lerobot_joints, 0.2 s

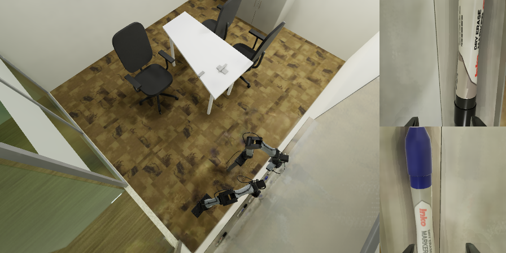R joints 63 120 96 -51 23 -33, 266 68 74, 45 3 -89, 89 4 45, 29. L joints 26 73 41 -34 12 116, 264 402 71, 45 -1 -89, -89 4 -45, 30. Camera -92 -374 1735, -27 29 -92, 72 69 0
{"right_j1.pos": 62.9, "right_j2.pos": 120.3, "right_j3.pos": 95.8, "right_j4.pos": -51.2, "right_j5.pos": 22.7, "right_j6.pos": -32.7, "right_grip.pos": 29, "left_j1.pos": 26.4, "left_j2.pos": 73.0, "left_j3.pos": 41.1, "left_j4.pos": -34.4, "left_j5.pos": 12.0, "left_j6.pos": 116.3, "left_grip.pos": 31}

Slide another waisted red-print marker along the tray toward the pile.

{"right_j1.pos": 62.4, "right_j2.pos": 120.9, "right_j3.pos": 95.8, "right_j4.pos": -51.5, "right_j5.pos": 23.1, "right_j6.pos": -32.8, "right_grip.pos": 30, "left_j1.pos": 26.3, "left_j2.pos": 73.1, "left_j3.pos": 40.7, "left_j4.pos": -34.7, "left_j5.pos": 12.1, "left_j6.pos": 116.4, "left_grip.pos": 30}
